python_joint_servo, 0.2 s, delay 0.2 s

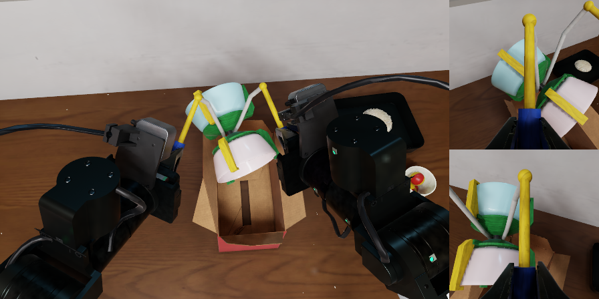R joints 26 76 101 -54 5 2, 335 -104 432, 83 30 -47, 34 -94 1, 14. L joints -33 71 93 -46 0 -3, 313 62 436, 80 -46 -39, -49 -87 3, 14. Camera 69 3 896, 47 -3 -88, -8 -100 -1
right.servo_j([0.460, 1.324, 1.767, -0.941, 0.085, 0.040])
right.gripper.move(0.014)
left.servo_j([-0.569, 1.242, 1.629, -0.801, -0.002, -0.044])
left.gripper.move(0.014)

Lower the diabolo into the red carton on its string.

right.servo_j([0.355, 1.234, 1.670, -0.923, -0.034, -0.009])
right.gripper.move(0.000)
left.servo_j([-0.658, 1.294, 1.625, -0.763, -0.170, -0.096])
left.gripper.move(0.000)
